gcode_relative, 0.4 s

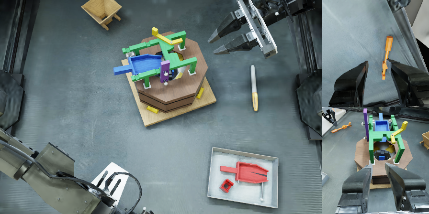R 87 -126 180, -29 86 -42, 95 32 0, 23. L -232 125 69, 6 5 -100, -86 52 -2, 34. Camera -247 -8 722, 33 1 -94, 0 -100 0

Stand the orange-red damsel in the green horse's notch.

T1 G91 G1 X0.0 Y0.0 Z0.5 A0.0 B0.0 C0.0 S24.2
T2 G91 G1 X-19.1 Y-0.1 Z-11.8 A2.1 B-0.3 C-3.1 S34.4
